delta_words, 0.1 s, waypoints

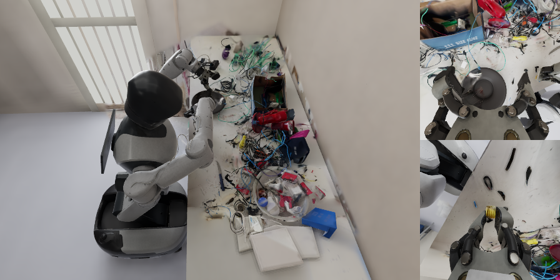R -54 1115 916, -12 98 13, 74 0 67, 18. L 34 943 1140, 76 59 -27, -35 2 -94, 121. Camera 1184, 0 80 61, 100 0 0

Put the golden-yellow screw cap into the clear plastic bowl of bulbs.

R right 17 up 8 near 17 tipaway 1 cw 6 close 18
